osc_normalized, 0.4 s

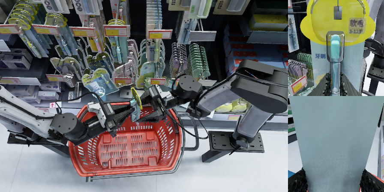R 45 -2 586, -41 91 1, 91 41 -2, 57. L 38 17 637, 50 -87 6, -87 -50 1, 13. Camera -206 -25 1222, 45 0 -90, 3 -100 2

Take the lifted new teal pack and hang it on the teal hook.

[-0.005, -0.001, 0.003, -0.002, 0.002, 0.012, -0.74, 0.003, -0.002, 0.001, -0.002, 0.000, -0.002, 1.00]
